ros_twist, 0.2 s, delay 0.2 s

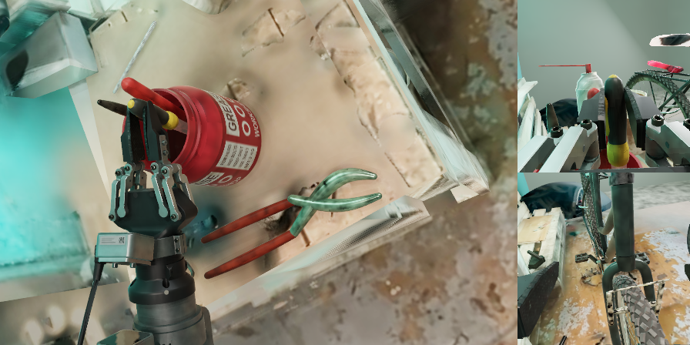R 423 -333 230, 92 26 -28, 26 -97 -3, 100. L 547 379 212, 98 3 19, 3 -100 -2, 16. Camera 457 -8 689, 5 47 -88, 1 -88 -47

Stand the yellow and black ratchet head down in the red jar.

right_twist: {linear: {x: 0.000, y: 0.000, z: 0.000}, angular: {x: 0.00, y: 0.00, z: 0.00}}
right_gripper: {position: 0.100}
left_twist: {linear: {x: 0.001, y: -0.008, z: -0.029}, angular: {x: 0.00, y: 0.00, z: 0.00}}
left_gripper: {position: 0.000}
